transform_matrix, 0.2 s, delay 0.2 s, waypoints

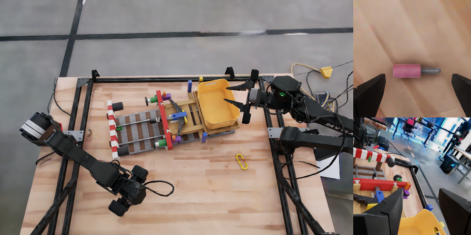R 115 -187 291, 29 94 -18, 89 -20 41, 35. L -190 163 37, -13 -23 -97, -87 49 0, 67. Camera -315 -10 1017, 43 1 -90, -1 -100 -1
right matrix: -0.351 0.889 0.294 0.115 0.278 -0.201 0.940 -0.187 0.894 0.411 -0.176 0.291; gripper: 0.035
left matrix: -0.478 -0.869 -0.129 -0.190 -0.839 0.495 -0.226 0.163 0.260 0.000 -0.966 0.037; gripper: 0.067

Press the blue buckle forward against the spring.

right matrix: -0.351 0.889 0.295 0.115 0.276 -0.202 0.940 -0.187 0.895 0.412 -0.174 0.292; gripper: 0.036
left matrix: -0.312 -0.942 -0.120 -0.185 -0.933 0.328 -0.150 0.162 0.181 0.065 -0.981 0.052; gripper: 0.068
